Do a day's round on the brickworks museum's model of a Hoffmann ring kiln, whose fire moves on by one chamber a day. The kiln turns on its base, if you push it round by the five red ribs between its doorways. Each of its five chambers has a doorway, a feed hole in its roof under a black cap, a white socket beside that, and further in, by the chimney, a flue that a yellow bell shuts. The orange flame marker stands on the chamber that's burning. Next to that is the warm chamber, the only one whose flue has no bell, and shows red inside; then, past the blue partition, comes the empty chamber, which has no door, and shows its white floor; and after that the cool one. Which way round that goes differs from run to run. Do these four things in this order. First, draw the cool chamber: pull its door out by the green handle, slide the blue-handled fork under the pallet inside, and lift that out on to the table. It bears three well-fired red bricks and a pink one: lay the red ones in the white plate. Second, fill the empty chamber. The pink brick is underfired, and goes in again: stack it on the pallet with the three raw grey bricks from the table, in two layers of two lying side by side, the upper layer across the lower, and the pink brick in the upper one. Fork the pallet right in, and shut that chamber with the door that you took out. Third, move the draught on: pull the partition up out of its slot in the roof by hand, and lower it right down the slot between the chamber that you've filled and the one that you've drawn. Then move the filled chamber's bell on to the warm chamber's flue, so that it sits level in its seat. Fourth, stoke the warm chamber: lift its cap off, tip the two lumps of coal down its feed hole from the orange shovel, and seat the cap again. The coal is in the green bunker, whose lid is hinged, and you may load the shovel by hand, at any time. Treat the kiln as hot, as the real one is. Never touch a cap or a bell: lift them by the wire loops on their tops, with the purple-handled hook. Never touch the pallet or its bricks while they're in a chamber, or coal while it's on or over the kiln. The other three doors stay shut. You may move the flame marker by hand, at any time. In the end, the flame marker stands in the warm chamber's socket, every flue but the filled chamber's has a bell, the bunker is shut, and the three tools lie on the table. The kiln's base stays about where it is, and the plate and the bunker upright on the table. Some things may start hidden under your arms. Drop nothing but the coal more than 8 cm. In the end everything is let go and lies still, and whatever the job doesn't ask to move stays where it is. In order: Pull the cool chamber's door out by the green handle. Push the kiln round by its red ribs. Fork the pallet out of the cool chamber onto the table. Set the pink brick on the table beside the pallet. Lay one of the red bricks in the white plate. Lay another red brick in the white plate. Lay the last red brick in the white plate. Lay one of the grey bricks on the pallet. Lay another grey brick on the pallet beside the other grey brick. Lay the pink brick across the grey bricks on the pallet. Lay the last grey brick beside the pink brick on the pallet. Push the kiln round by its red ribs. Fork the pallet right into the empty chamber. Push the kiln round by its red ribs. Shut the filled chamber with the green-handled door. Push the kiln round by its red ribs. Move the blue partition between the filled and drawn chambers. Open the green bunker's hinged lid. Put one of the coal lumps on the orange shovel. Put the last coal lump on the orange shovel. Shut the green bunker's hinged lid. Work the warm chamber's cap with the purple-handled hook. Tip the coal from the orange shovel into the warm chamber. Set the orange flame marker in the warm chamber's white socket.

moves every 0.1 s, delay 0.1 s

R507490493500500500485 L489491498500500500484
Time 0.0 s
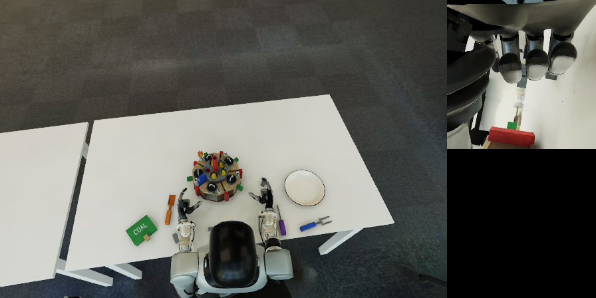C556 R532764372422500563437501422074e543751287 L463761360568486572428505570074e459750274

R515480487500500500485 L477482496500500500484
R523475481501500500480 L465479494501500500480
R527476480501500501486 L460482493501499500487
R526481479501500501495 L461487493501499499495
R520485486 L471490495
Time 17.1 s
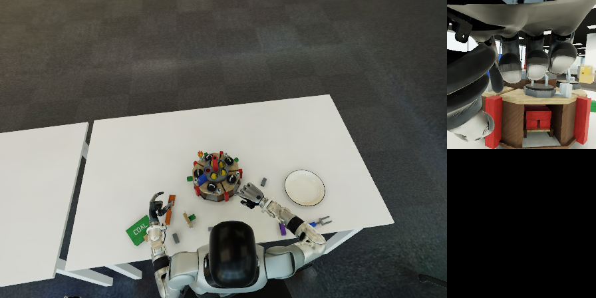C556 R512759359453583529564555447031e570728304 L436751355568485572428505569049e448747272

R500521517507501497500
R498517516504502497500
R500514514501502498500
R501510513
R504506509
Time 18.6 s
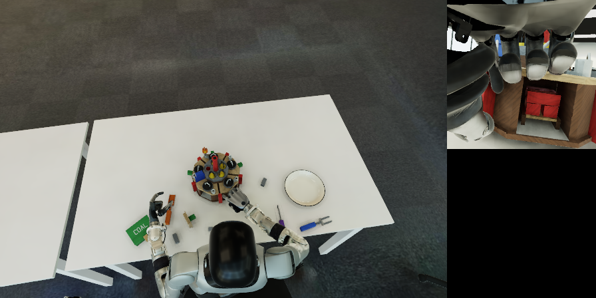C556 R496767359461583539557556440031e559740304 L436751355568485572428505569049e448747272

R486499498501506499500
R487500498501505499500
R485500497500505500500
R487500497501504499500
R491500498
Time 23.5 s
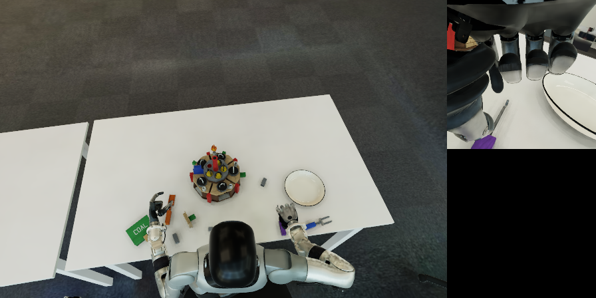C556 R558763338511598519527516405031e582707279 L436751355568485572428505569049e448747272

R535497495500503495500
R542500492498503493500
R532497498500502495500
R528497501501502495500
R526498500501502495500e499492503
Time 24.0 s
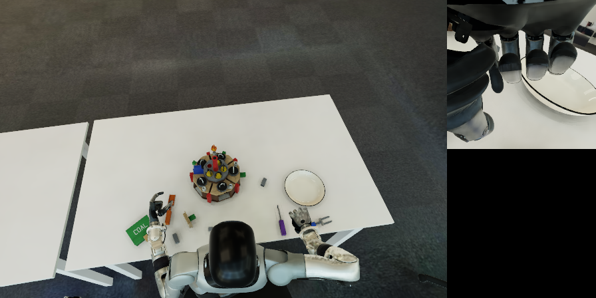C556 R571764333518597515527510404031e581697280 L436751355568485572428505569049e448747272

R525500499500501495500e499496500
R522498502501501495500
R518496505502500495500
R516498502501500496500
R514499501500500496500
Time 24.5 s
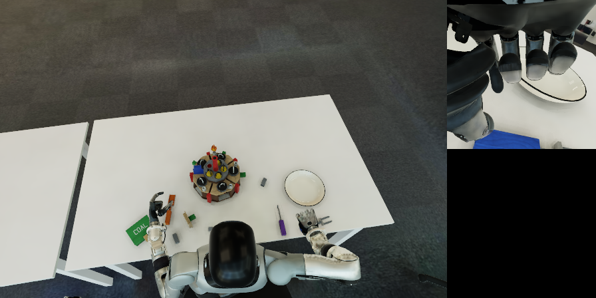C556 R577765332521597514526508404031e581695280 L436751355568485572428505569049e448747272

R514499501500500496500
R514500500500501496500
R514500500500501496500
R512500499500501497500
R509500500
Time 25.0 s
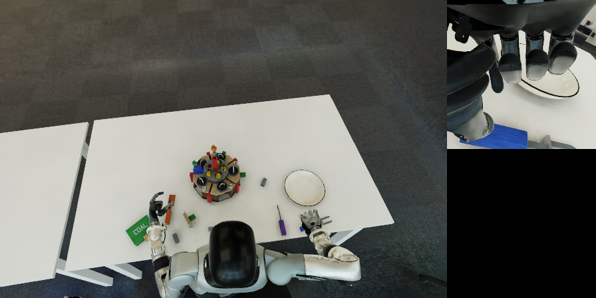C556 R580765331524596514527507404031e581695280 L436751355568485572428505569049e448747272

R507499501
R506498502
R507499501
R506498502
R505499502
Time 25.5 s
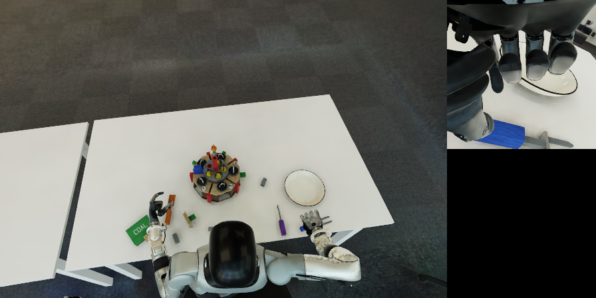C556 R581765332525596514527507404031e581695280 L436751355568485572428505569049e448747272

R503500501
R502500500
R501501498
hold
R500499502
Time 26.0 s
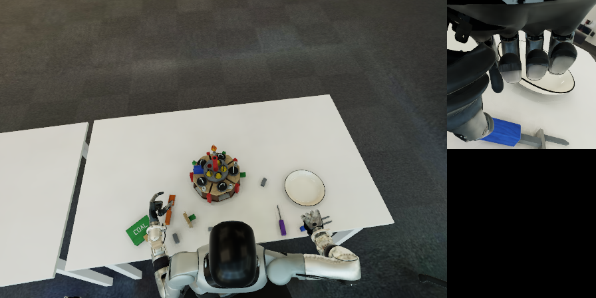C556 R582765332526596514527507404031e581695280 L436751355568485572428505569049e448747272

hold
hold
hold
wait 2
R500509500498498496500
R499517500496496494500
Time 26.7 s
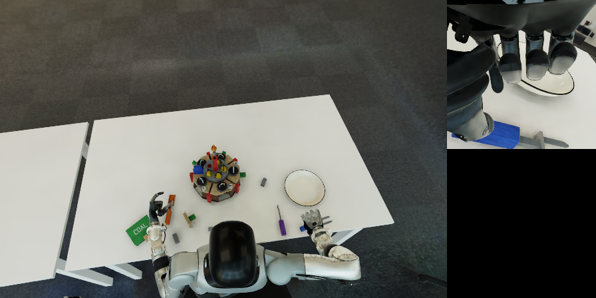C556 R582765333526595515526508404031e581697280 L436751355568485572428505569049e448747272

R498524496494495493500e503529487
R499527485490496493500
R501519491494496495500
R502513496497497497500
R503511498498498498500
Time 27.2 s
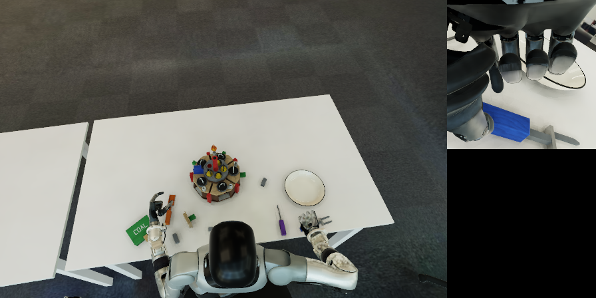C556 R582773332532594512531501405031e582706276 L436751355568485572428505569049e448747272

R502508499
R501507499
R501507500
R501506500
R501505500
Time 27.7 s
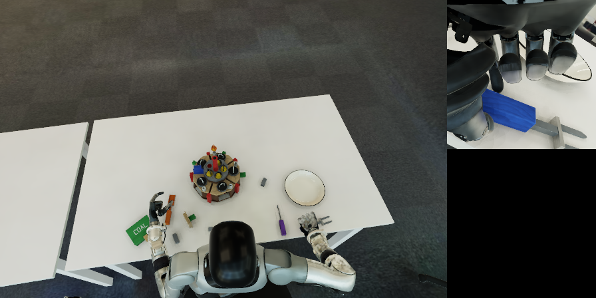C556 R582776332532594511531501405031e581709276 L436751355568485572428505569049e448747272

R501503500
hold
R499500500500499500467
R498500500500499500467
R499499500500499499487
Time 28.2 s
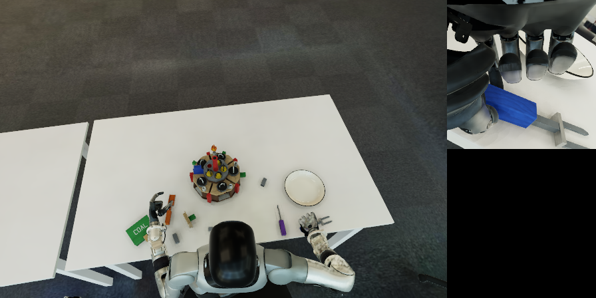C556 R583777332533594511531500405017e581711276 L436751355568485572428505569049e448747272

R500500500500500499487
R501500500500500499487
hold
hold
hold
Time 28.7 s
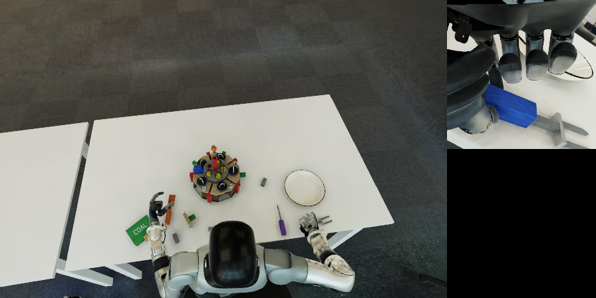C556 R583777332534594511532500405017e581709276 L436751355568485572428505569049e448747272

hold
R500489500
R499478500
R505473504501493501490
R510475508503486503490
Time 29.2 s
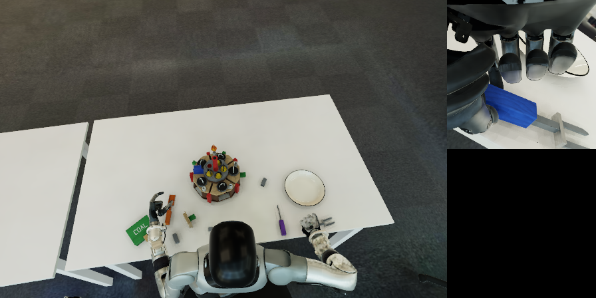C556 R584773330536593509534496406017e582705277 L436751355568485572428505569049e448747272

R510481508503481503490
R507484505502480502490
R496487504502479502490
R489487503501478501490
R480489502501478501490
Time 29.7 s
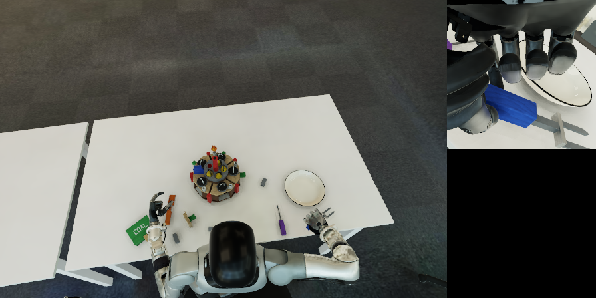C556 R585766332528594520561499420017e581697282 L436751355568485572428505569049e448747272

R474490502501477500490
R465493502501478501490
R459493503501478502490
R471495503501485502490
R470496502501486502490
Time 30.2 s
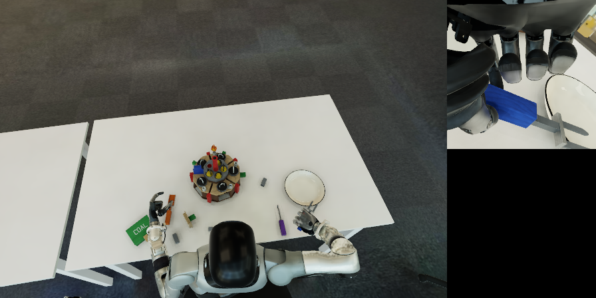C556 R572764331521594527582498443017e580694284 L436751355568485572428505569049e448747272

R466497502501486501490
R466497502501486501490
R464497501501485501490
R462498501500485501490
R459499499499484502490
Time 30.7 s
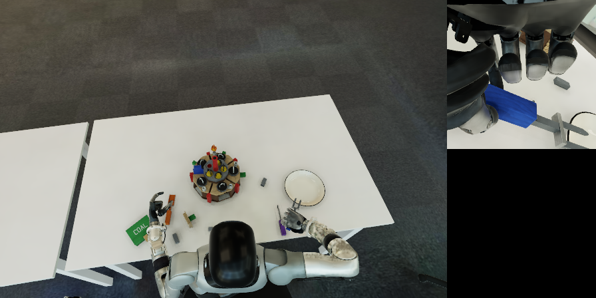C556 R559763333515593532592499460017e581698283 L436751355568485572428505569049e448747272

R460501497498484501490
R459504494497484500490
R460504494497485500490
R459505494497484501490
R458506494497483501490
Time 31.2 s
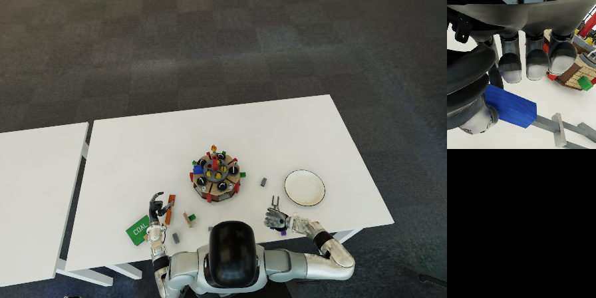C556 R540763333506594535599500483017e581711286 L436751355568485572428505569049e448747272

R459505495498484501490
R460507493497484500490
R459506495497483500490
R462505496498484501490
R466507496498484500490
